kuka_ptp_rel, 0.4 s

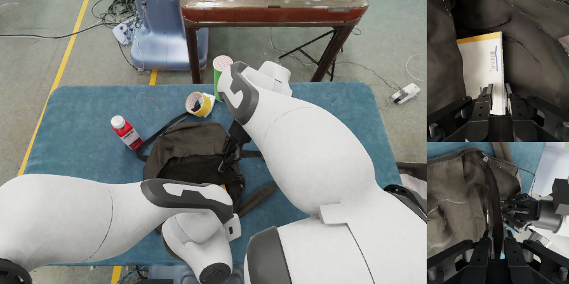R joints -146 -27 152 -110 41 91 35, 447 -51 150, -59 45 -67, -78 -11 61, 10. L joints 24 26 -62 -153 111 131 -100, 350 12 31, 59 11 -80, -79 -14 -60, 16. Camera 222 -31 861, 39 1 -92, -2 -100 -2

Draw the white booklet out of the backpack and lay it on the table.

R: PTP_REL {A1 -0.01, A2 0.01, A3 -0.02, A4 -0.05, A5 0.05, A6 0.12, A7 -0.03}
R: GRIP(0.5)
L: PTP_REL {A1 -9.58, A2 -0.64, A3 -1.30, A4 -5.62, A5 1.21, A6 -14.97, A7 -11.23}
L: GRIP(0.0)
